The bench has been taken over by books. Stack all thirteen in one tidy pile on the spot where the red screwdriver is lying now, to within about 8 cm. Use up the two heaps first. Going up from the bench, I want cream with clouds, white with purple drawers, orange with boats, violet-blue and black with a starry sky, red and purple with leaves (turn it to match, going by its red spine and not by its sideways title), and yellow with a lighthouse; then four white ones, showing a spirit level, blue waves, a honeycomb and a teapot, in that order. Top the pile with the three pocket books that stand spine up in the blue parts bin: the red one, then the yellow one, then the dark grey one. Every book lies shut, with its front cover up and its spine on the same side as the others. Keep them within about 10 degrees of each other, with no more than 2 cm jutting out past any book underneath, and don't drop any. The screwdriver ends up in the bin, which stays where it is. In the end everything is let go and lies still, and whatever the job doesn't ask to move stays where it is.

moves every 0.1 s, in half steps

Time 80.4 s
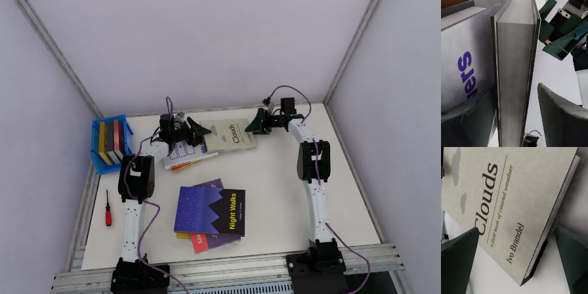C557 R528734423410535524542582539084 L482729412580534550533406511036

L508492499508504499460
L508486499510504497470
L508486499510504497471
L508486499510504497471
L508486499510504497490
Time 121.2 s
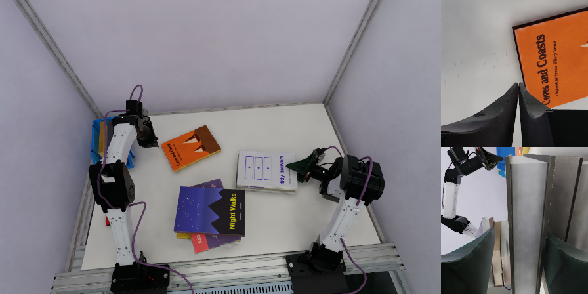C557 R565730372416507554508600500048 L426727398508590542595480526000

R500508504496506474516
R500508502495508462514
R498518504493512453500
R498516502492510449500
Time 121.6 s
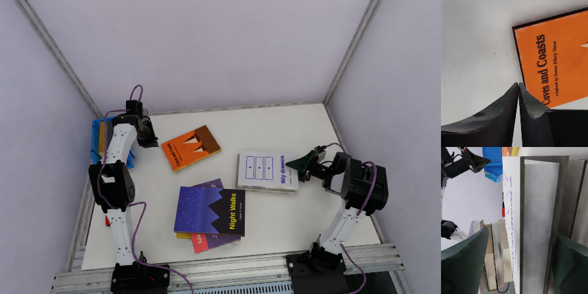C557 R565729372419518556521598498063 L426727398508590542595480526000

R498512500492506445500
R498508500492504445500
R500502498492502445500
R502502496492502445500
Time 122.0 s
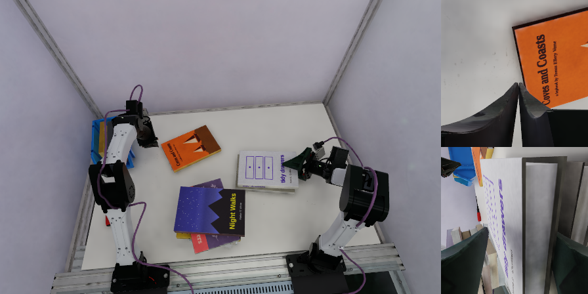C557 R564730373426538555543590495063 L426727398508590542595480526000

R502500494492500445500
R517498493493500457500
R529498490496500470500
R539496489497500482500
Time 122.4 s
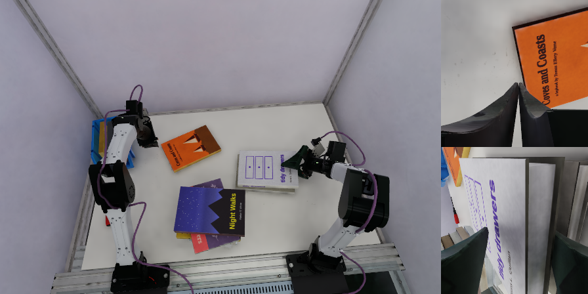C557 R564730373432551553557582493063 L426727398508590542595480526000

R543494487499500488500
R547494489499502490500
R545494489501500492500
R541492489500498494500
